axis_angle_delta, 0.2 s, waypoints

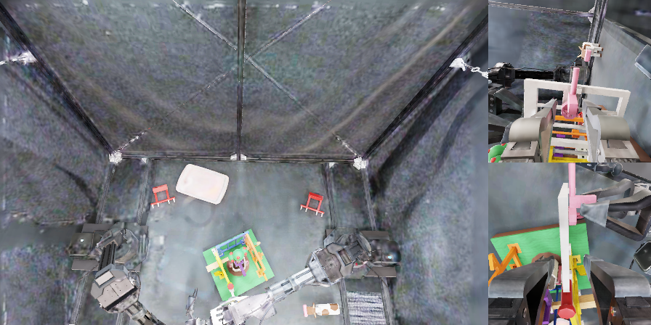R -202 4 182, 8 4 -100, -30 95 2, 31. L -256 13 121, 29 -96 0, -11 -3 -99, 31. Camera -197 -1 1249, 44 -2 -90, 2 -100 3

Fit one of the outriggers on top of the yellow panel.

right position: -0.1 -0.4 0.0; rotation: -0.98 -0.11 0.18 1.0; gripper: 3.1
left position: -0.3 0.3 0.1; rotation: 0.00 -0.03 -1.00 0.5; gripper: 3.2
